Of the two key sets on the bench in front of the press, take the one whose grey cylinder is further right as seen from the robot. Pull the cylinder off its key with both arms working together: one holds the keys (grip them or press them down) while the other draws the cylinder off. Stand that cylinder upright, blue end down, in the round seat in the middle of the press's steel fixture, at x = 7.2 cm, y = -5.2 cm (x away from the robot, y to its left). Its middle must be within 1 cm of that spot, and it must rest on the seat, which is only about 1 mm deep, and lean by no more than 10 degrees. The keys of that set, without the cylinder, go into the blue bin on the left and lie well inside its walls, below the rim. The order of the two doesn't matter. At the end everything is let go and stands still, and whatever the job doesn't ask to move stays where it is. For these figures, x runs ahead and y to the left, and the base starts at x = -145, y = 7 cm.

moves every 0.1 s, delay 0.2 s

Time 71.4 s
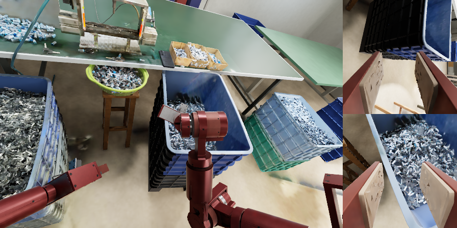C547 R544625353521571568596500471030e560624265 L486634294555559559562423518028e433625189 E466556

B517491509
B517491509
B517491508
B517491508
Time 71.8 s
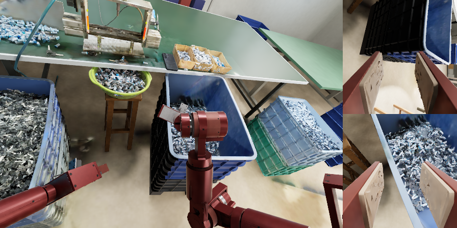C547 R544625353521571568596500471030e560624265 L486634294555559559562423519028e433625189 E466556

B517490509
B517490509
B517490509
B518491509
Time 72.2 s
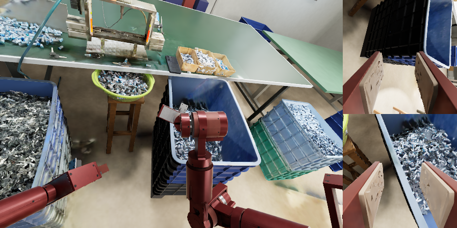C547 R544625353521571568596500471030e560624265 L486634294555559559562423519028e433625189 E466556

B518491509
B518491508
B517490509
B517490509
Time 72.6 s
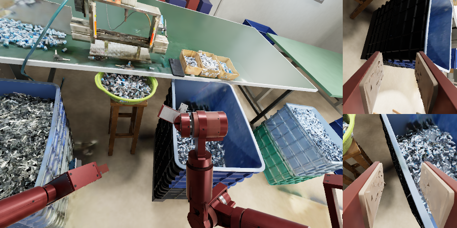C547 R544625353521571568596500471030e560624265 L486634294555559559562423519028e433625189 E466556

B517490509
B517490509
B517491508
B517491508
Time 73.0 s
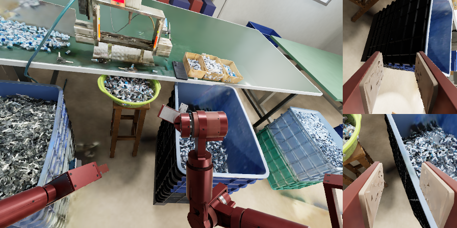C547 R544625353521571568596500471030e560624265 L486634294555559559562423519028e433625189 E466556

B517491509
B517490509
B517490509
B517490509
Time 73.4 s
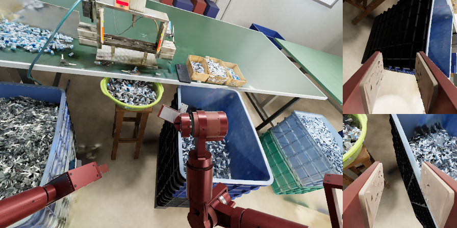C547 R544625353521571568596500471030e560624265 L486634294555559559562423519028e433625189 E466556

B517490509
B517491509
B517491509
B517491508
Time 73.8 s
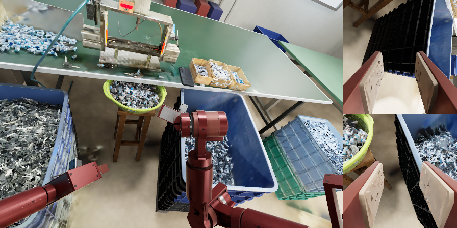C547 R544625353521571568596500471030e560624265 L486634294555559559562423519028e433625189 E466556

B517490508
B517490509
B517490509
B517490509
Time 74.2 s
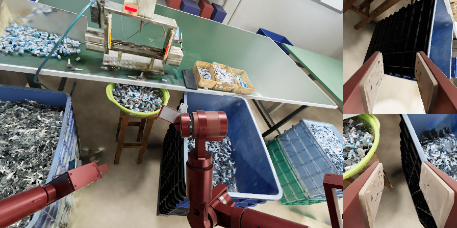C547 R544625353521571568596500471030e560624265 L486634294555559559562423519028e433625189 E466556

B517490509
B517490509
B517491509
B517491509
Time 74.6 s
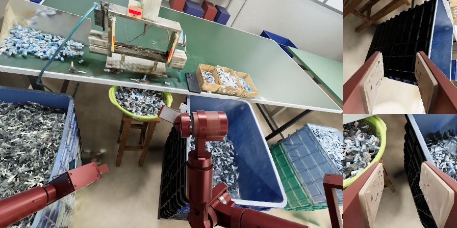C547 R544625353521571568596500471030e560624265 L486634294555559559562423519028e433625189 E466556

B517491508
B517490509
B517490509
B517490508
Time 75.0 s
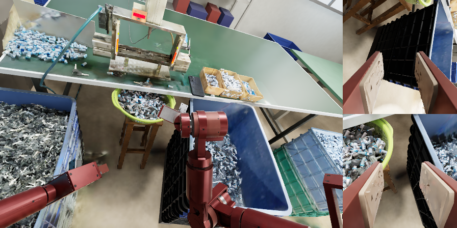C547 R544625353521571568596500471030e560624265 L486634294555559559562423519028e433625189 E466556

B517490509
B517490509
B517490509
B517491509
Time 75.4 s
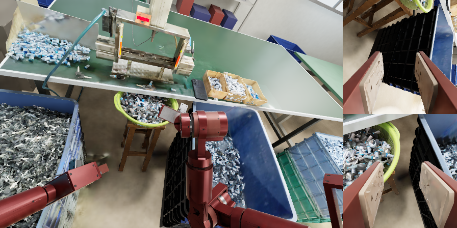C547 R544625353521571568596500471030e560624265 L486634294555559560562423519027e433625189 E466556

B517491508
B517491508
B517490509
B517490509
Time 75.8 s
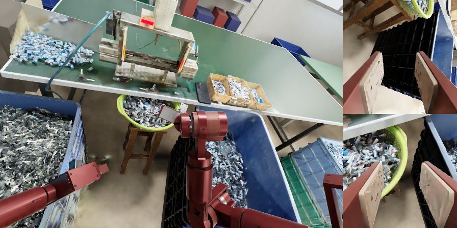C547 R544625353521571568596500471030e560624265 L486634294555559560562423519027e433625189 E466556

B517490509
B517490509
B517490508
B517490508
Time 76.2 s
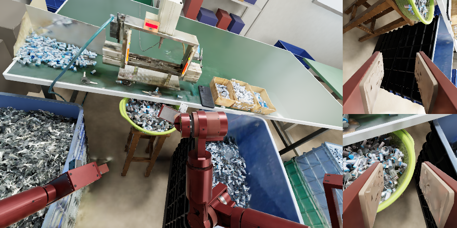C547 R544625353521571568596500471030e560624265 L486634294555559560562423519027e433625189 E466556

B517490509
B517491509
B517491509
B517491509
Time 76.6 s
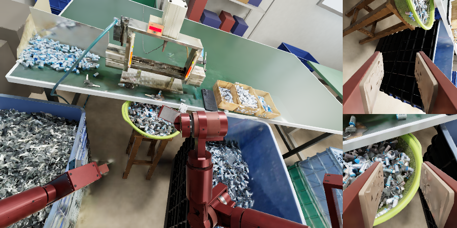C547 R544625353521571568596500471030e560624265 L486634294555559560562423519027e433625189 E466556

B517490509
B517490509
B517490509
B517490509
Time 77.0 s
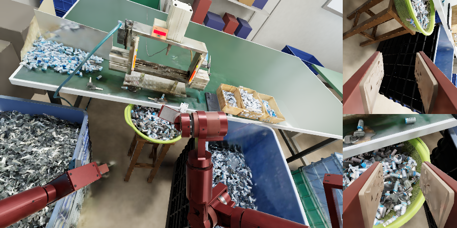C547 R544625353521571568596500471030e560624265 L486634294555559560562423519027e433625189 E466556

B517491509
B517491509
B517491508
B517491508
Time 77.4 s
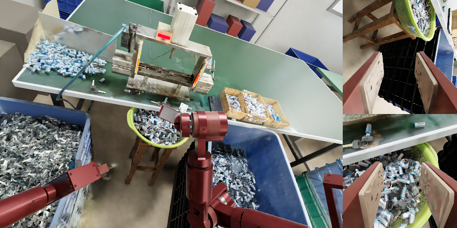C547 R544625353521571568596500471030e560624265 L486634294555559560562423519027e433625189 E466556

B518491509
B518491509
B518491509
B518491509
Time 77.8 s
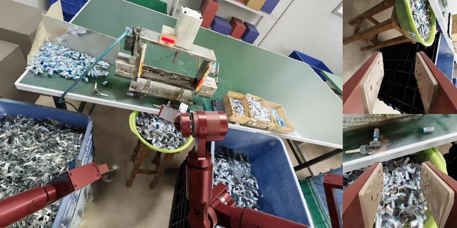C547 R544625353521571568596500471030e560624265 L486634294555559560562423519027e433625189 E466556

B517491509
B517492509
B518492509
B518492508
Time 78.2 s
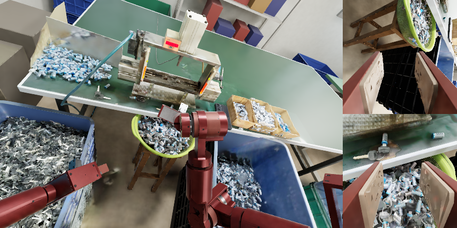C547 R544625353521571568596500471030e560624265 L486634294555559560562423519027e433625189 E466556

B518492508
B518492509
B518492509
B518492509
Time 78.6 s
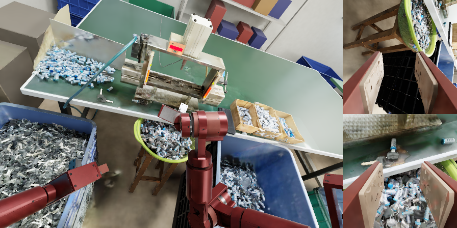C547 R544625353521571568596500471030e560624265 L486634294555559560562423519027e433625189 E466556

B513494506
B509496504
hold
hold
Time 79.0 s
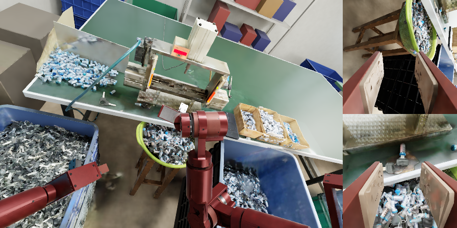C547 R544625353521571568596500471030e560624264 L486634294555559560562423519027e433625189 E466556

hold
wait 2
R502505506500499499500e503501501
R508519522500497499500e510504502
R514533538500495499500e518506504
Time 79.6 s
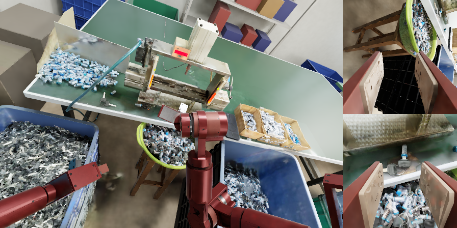C547 R543625354520571568596500472030e561624265 L486634294555559560562423519027e433625189 E466556

R520541542499494500500e522507505
R522538537500496501500e521506505
R517525524e515504503
R506510508e506501501
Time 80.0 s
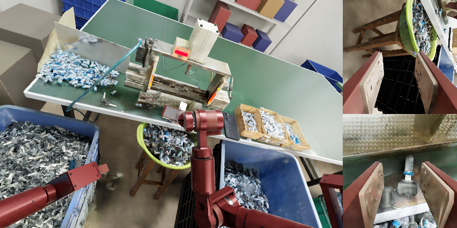C547 R551641371515571569598500478030e567626266 L486634294555559560562423519027e433625189 E466556

R501501502
hold
hold
hold
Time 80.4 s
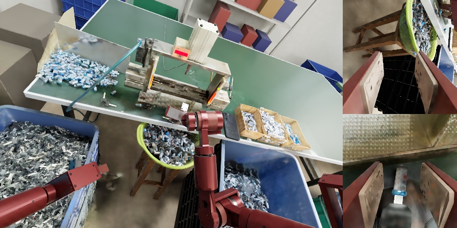C547 R553643373515571569598500478030e570627267 L486634294555559560562423519027e433625189 E466556

R500501500500499500492
R500502501500499500492
R500502502
hold
R500501500
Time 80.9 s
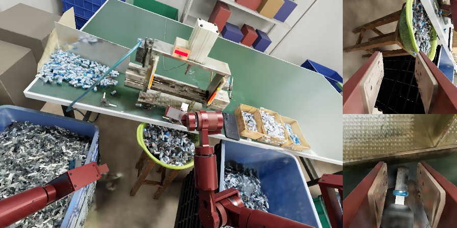C547 R553644373515571569598500479023e570627267 L486634294555559560562423519027e433625189 E466556

R500502500
hold
R500502500
R500503500
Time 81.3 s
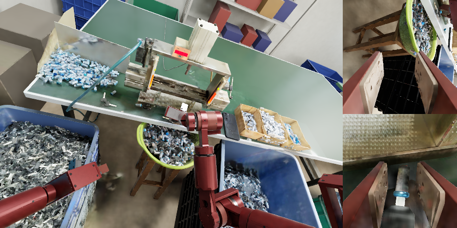C547 R553644374515571569598500479023e571627267 L486634294555559560562423519027e433625189 E466556

R500503500
R500502500
R500502500
R500502500
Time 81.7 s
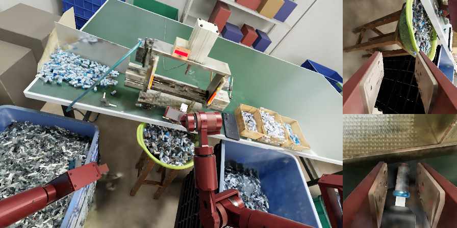C547 R553645374515571569598500479023e571627267 L486634294555559560562423519027e433625189 E466556

R500503500
R500500500
R500500500
hold
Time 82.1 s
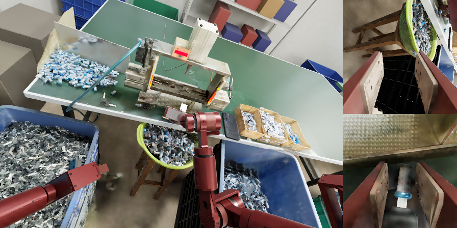C547 R552645374515570570598500480022e571627267 L486634294555559560562423519027e433625189 E466556

R500500499
R500499499
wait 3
R500500499500500500478
R500499500500500500478
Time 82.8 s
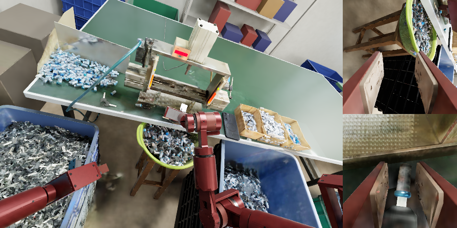C547 R552645374515570570598500480022e571627267 L486634294555559560562423519027e433625189 E466556

R500500500500500500489
R500500500500500500489
R500500500500500500489
R500494499
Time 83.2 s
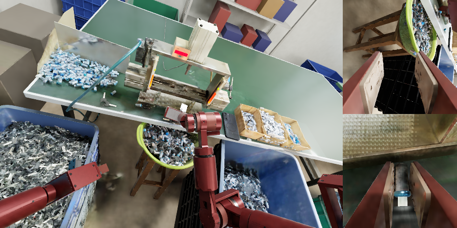C547 R552645374515570570598500480012e571627267 L486634294555559560562423519027e433625189 E466556

R500489498
R497482493500497500490
R495476488500494500490
R494474486500493500490
R494473487500493500490
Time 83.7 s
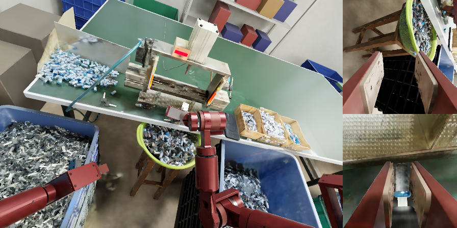C547 R552638370512571570599499484012e570627267 L486634294555559560562423519027e433625189 E466556

R495473487500493501490
R495474487501493501490
R497486494501497500490
R499497499
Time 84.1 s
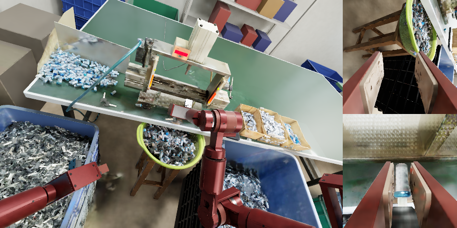C547 R550627364504571571600500495012e569626268 L486634294555559560562423519027e433625189 E466556

hold
hold
hold
R497501500500499500490e501500500
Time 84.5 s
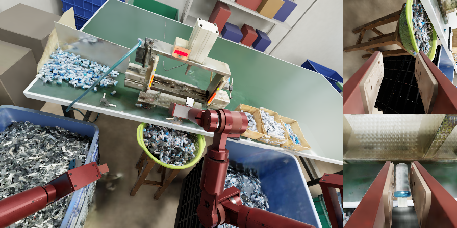C547 R550626364504570571600500495012e569626268 L486634294555559560562423519027e433625189 E466556

R488505500500495501490e503502497
R477509498501490502490e507504492
R467513495502486504490e511506487
R458517490502484506490e513507484
R451520483501482508490e516508481
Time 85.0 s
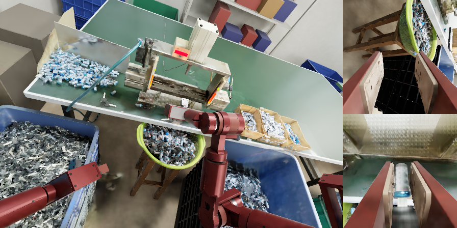C547 R540629363491569572600504509012e572628265 L486634294555559560562423519027e433625189 E466556

R447521477501480510490e517507479
R445520469500481512490e519507477
R447518462498483515490e520506476
R451516457497484517490e522505475
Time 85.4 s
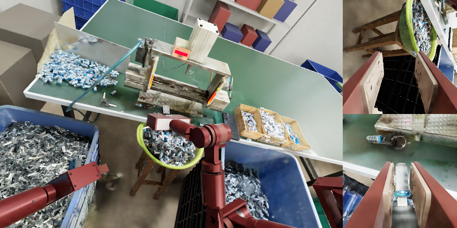C547 R517637353461564566592518536012e579631256 L486634294555559560562423519027e433625189 E466556

R457512455496486518490e523504474
R465508456495489519490e521502474
R474506459493493519490e521500475
R481504464492496518490e519499477
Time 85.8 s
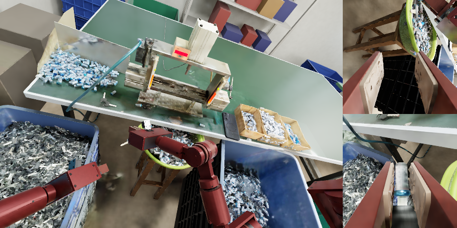C547 R498642335432552552573543552012e588632246 L486634294555559560562423519027e433625189 E466556

R488503470492498516490e517498479
R494502476492500513490e515498482
R497502482493502510490e512498486
R499501488495502508490e509498489
